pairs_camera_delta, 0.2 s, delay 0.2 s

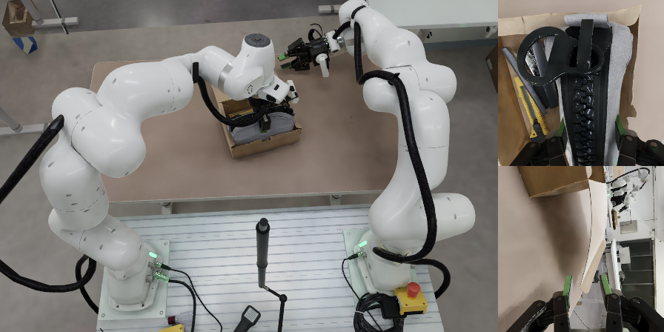R 126 -386 1375, -94 31 17, -31 -51 -80, 36. L 38 -139 1235, 5 54 84, 29 80 -53, 59. Camera 1138, -2 -43 -90

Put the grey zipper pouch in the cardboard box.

R: position x=+0 y=+0 z=+0 rotation rx=-0.1 ry=+0.0 rz=+0.1 grip=+1 | L: position x=+2 y=+15 z=+28 rotation rx=+0.1 ry=-0.1 rz=+0.0 grip=-40
